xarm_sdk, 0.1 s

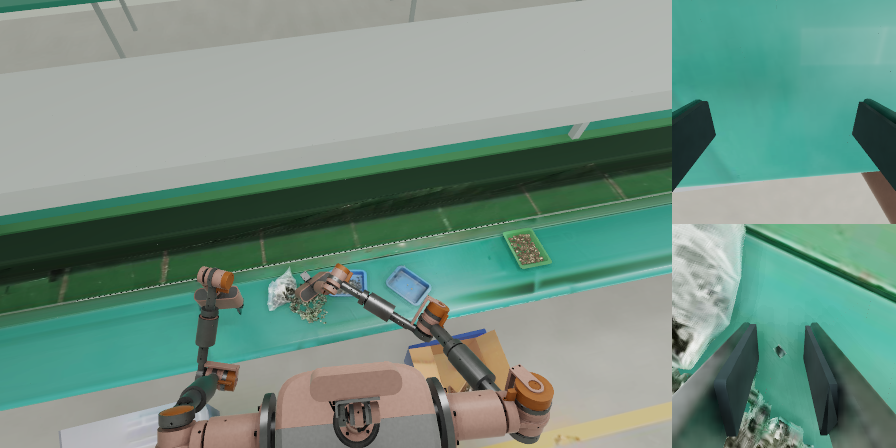R 563 127 16, 48 33 -81, 57 -82 -1, 25. L 446 409 87, -2 0 -100, -1 -100 0, 78. Camera -81 31 1386, 56 -3 -83, -9 -100 -2
right.set_servo_cartesian([562.6, 126.6, 16.3, -179.5, -35.6, 34.3])
right.set_gripper_position(269)
left.set_servo_cartesian([446.2, 409.3, 86.8, -179.9, 1.3, -0.6])
left.set_gripper_position(850)

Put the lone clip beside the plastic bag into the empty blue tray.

right.set_servo_cartesian([562.9, 126.7, 16.3, -179.5, -35.5, 34.2])
right.set_gripper_position(263)
left.set_servo_cartesian([446.3, 409.2, 87.0, -179.9, 1.3, -0.6])
